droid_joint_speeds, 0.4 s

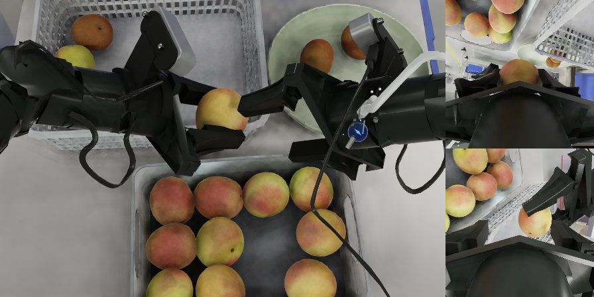R joints 16 91 -66 58 52 3, 321 -42 169, 22 76 -61, 16 59 79, 79. L joints -20 98 -69 -64 48 82, 347 18 151, 21 -79 -57, 92 36 -16, 50. Camera 3 1 726, 47 2 -88, 1 -100 -2

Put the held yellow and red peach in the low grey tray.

[-0.09, 0.03, -0.02, 0.15, 0.10, -0.24, 0.06, -0.02, -0.03, 0.14, -0.27, -0.03, 0.16, 0.46]
